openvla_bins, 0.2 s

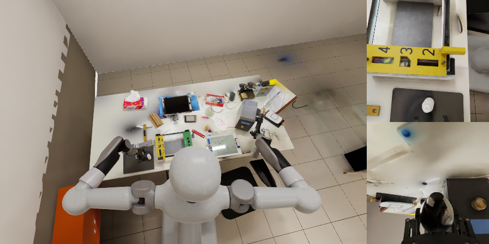R 540 85 1326, 18 -18 97, -96 -25 13, 54. L -276 236 1276, 34 37 86, 23 86 -46, 42. Camera 1331, -1 -46 -89

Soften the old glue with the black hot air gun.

129 129 132 129 128 128 49 128 128 128 128 128 128 160
